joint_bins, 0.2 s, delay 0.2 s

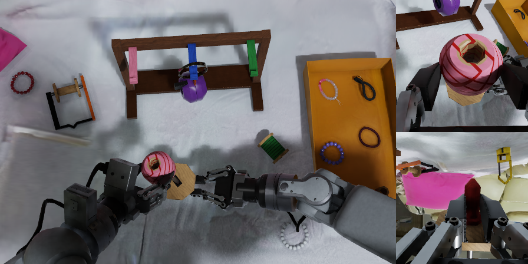R joints -15 56 -67 73 -135 -23 25, 401 91 99, 8 94 -33, -100 8 -2, 16. L joints 70 -28 -2 -132 -74 21 -29, 397 134 234, 67 -42 -61, -30 -91 29, 62. Camera 146 40 1229, 32 2 -95, 7 -100 0

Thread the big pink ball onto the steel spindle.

128 128 128 128 128 128 128 0 124 129 134 130 128 125 127 54
